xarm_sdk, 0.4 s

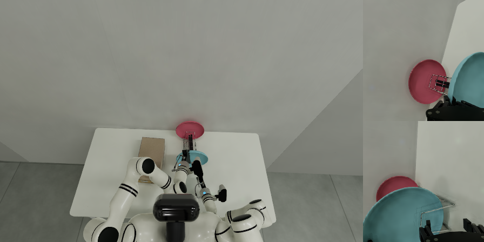R 362 -138 78, 88 16 -45, -44 -8 -89, 66. L 449 -74 215, 83 -20 -52, -56 -27 -78, 4. Camera -83 -3 1300, 57 -3 -82, -2 -100 2
right.set_servo_cartesian([361.7, -138.1, 78.3, -116.9, -0.2, -79.5])
right.set_gripper_position(834)
left.set_servo_cartesian([448.9, -73.8, 215.0, -123.8, -19.5, -91.2])
left.set_gripper_position(47)

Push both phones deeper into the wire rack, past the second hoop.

right.set_servo_cartesian([361.7, -137.9, 78.4, -117.0, -0.2, -79.6])
right.set_gripper_position(845)
left.set_servo_cartesian([453.0, -74.2, 190.3, -126.3, -19.7, -90.3])
left.set_gripper_position(0)
